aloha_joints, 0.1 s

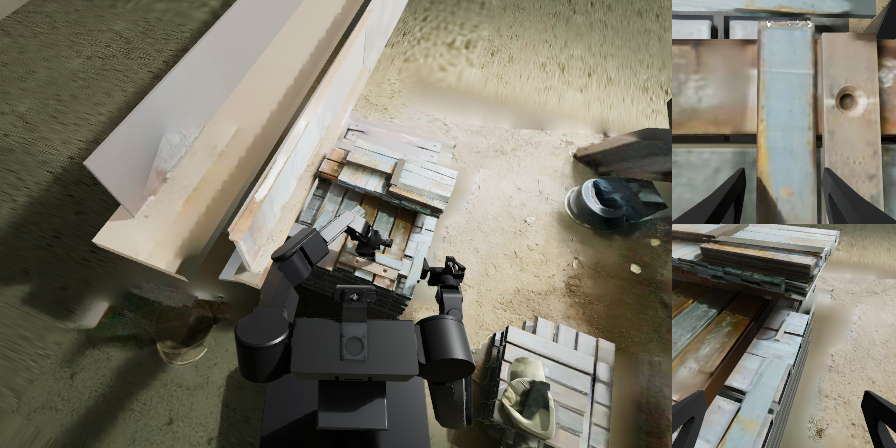R joints 16 15 -13 -113 -20 5 31, 378 -324 109, 94 -1 -35, -1 -100 -1, 99. L joints 53 2 -62 45 25 -68 -41, 440 -106 27, -16 -44 -88, -94 34 0, 50. Camera -163 41 1288, 50 1 -86, 2 -100 1
[0.927, 0.037, -1.074, 0.793, 0.429, -1.185, -0.719, 0.50, 0.274, 0.270, -0.235, -1.969, -0.347, 0.085, 0.539, 0.99]

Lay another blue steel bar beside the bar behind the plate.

[0.926, 0.008, -1.043, 0.874, 0.590, -1.181, -0.895, 0.50, 0.274, 0.270, -0.235, -1.969, -0.347, 0.085, 0.539, 0.99]
